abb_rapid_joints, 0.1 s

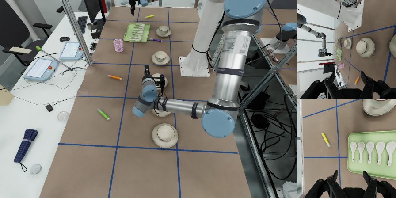R joints 74 -72 82 -93 121 -159, 618 -698 155, -4 -23 -97, 8 97 -23, 88. L joints -59 -96 -85 -208 -138 62, 425 377 271, 10 -89 -45, -6 44 -89, 87. Camera 385 1103 1016, 2 -57 -82, -100 -4 0
T_ROB_R: MoveAbsJ [74.1,-72.4,82.2,-93.3,120.7,-159.1], vmax, fine, tool0;
T_ROB_R: g_MoveTo 87.6;
T_ROB_L: MoveAbsJ [-59.2,-96.2,-85.3,-208.5,-137.9,61.9], vmax, fine, tool0;
T_ROB_L: g_MoveTo 87.0;

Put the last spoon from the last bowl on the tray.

T_ROB_R: MoveAbsJ [73.9,-72.4,81.9,-92.8,120.7,-158.8], vmax, fine, tool0;
T_ROB_R: g_MoveTo 87.2;
T_ROB_L: g_MoveTo 87.6;
